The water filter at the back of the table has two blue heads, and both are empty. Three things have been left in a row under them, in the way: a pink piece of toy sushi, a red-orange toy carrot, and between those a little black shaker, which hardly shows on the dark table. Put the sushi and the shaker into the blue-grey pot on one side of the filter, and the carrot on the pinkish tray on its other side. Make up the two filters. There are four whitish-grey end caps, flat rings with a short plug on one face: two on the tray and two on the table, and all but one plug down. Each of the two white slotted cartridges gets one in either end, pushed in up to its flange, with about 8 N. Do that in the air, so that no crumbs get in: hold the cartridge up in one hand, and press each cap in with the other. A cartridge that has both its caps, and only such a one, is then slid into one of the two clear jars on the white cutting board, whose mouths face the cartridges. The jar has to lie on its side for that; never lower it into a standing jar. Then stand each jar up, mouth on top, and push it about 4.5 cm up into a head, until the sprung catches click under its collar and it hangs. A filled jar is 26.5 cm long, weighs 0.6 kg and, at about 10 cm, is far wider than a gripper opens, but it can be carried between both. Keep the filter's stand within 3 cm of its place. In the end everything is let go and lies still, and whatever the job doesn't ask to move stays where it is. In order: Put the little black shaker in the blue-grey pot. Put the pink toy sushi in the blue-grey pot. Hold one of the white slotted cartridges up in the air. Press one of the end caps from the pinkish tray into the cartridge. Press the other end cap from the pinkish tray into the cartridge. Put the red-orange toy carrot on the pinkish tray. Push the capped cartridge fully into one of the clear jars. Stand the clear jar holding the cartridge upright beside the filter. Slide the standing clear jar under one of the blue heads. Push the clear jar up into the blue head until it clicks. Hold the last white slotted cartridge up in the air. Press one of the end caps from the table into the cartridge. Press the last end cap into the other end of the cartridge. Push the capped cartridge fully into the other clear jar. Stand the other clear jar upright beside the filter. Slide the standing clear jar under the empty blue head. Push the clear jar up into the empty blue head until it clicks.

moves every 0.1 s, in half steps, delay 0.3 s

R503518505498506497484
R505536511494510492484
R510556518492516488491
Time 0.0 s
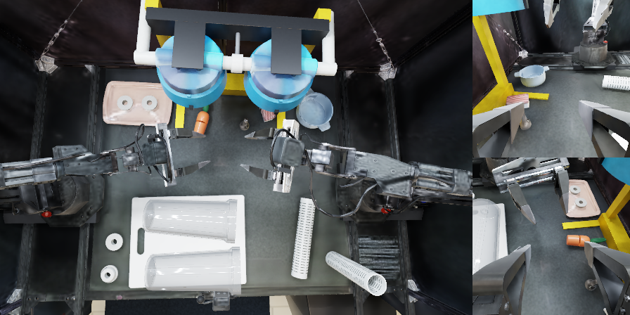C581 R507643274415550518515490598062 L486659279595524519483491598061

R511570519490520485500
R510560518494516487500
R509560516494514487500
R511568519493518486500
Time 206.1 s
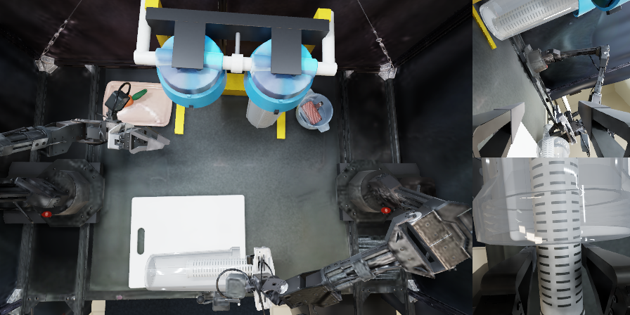C581 R514701196467594502499498600048 L459664282599501486504594535060

R486500497
R487498499
R492496498
R497494499
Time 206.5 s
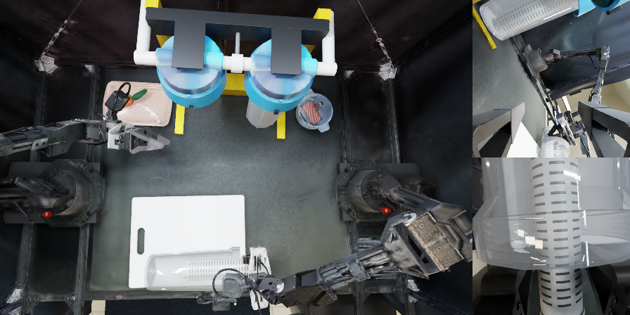C581 R511702195466594501498498600048 L459664282599501486504594535060

R499494498
R500494500
R500494500
R502494499
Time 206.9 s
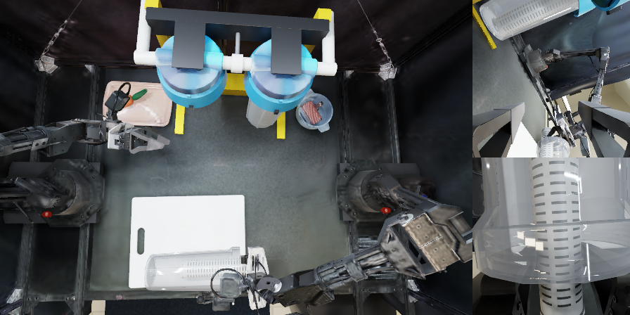C581 R510702195465594501499499600048 L459664282599501486504594535060

R500494500
R500494500
R500494500
R502496499
R502496499
R499494498
R499494498
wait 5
R501502502500500500514 L499498506491500501500
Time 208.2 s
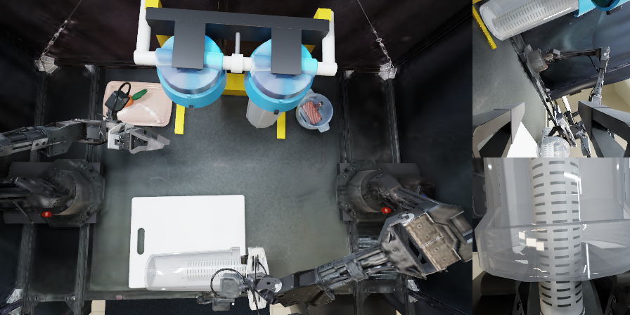C581 R510701195465594500499499600048 L459664282599501486504594535060

R501502502500500500514 L497498509482500502500
R500500500500500500511 L498498521472500505500
L496496527465500505500
R503502501 L496498529458500507500
R506498501 L494498531458500507500
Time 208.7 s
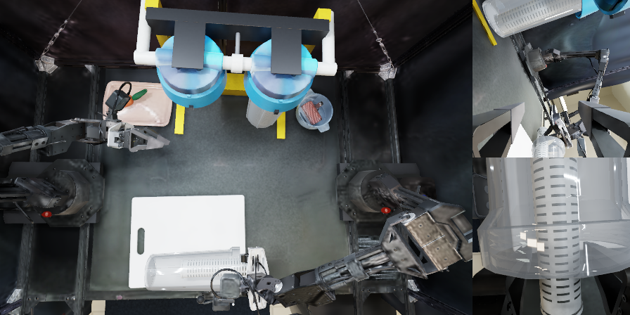C581 R510701195465594500499499600060 L459664283599501486502597525060

R518472502 L494496531458500507500
R533446502 L492496530458502507500
R553442500500500507465 L492496530460502506500
R570450496500498514465 L490496528462500504500
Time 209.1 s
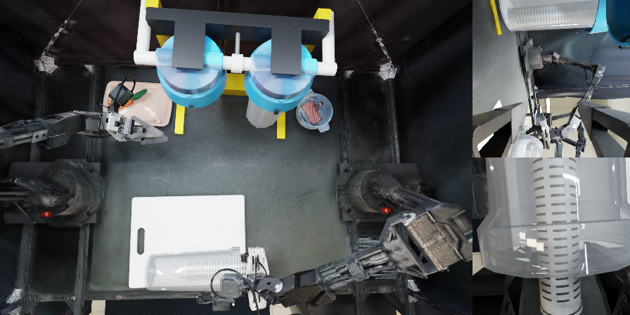C581 R510699196464593500499499600060 L458663288599502486498600498060

R559472494501496512478 L495496521473500504500
R562486494502496518495 L495498521476500504500
R569496501503498525500 L492496520472502505500
R571498495501494526500 L492496520473500504500
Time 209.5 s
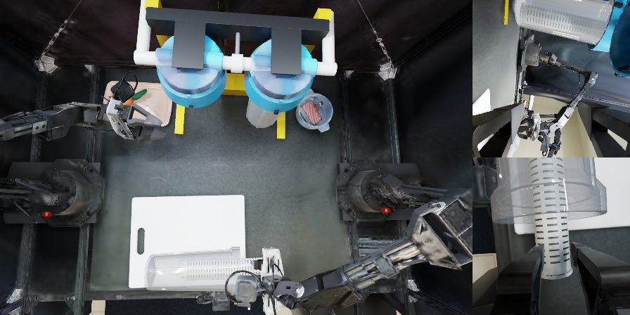C581 R519689196458591500500500600027 L457663292599501485495597475060

R571508495505488528500 L490496524469500504500
R569520501510486532500 L489496527463500506500
R555542499518478534500 L487494531460500506500
R539558497523472533500 L484494530460500506500
